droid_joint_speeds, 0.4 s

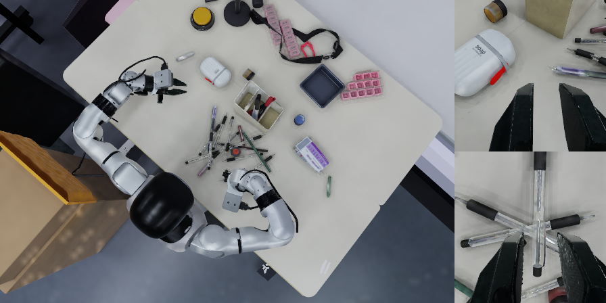R joints -79 -59 77 -24 -8 -42 80, 170 -95 73, -12 -4 -99, -40 92 1, 22. L joints -8 82 -3 1 -57 15 -50, 300 226 133, 55 -66 -51, -77 -64 1, 17. Camera 138 -98 1328, 8 8 -99, 63 -77 -1

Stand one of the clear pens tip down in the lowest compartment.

[-0.11, -0.05, 0.13, 0.02, 0.00, -0.02, -0.14, 0.74, 0.00, 0.00, 0.00, 0.00, 0.00, 0.00, 0.00, 0.80]
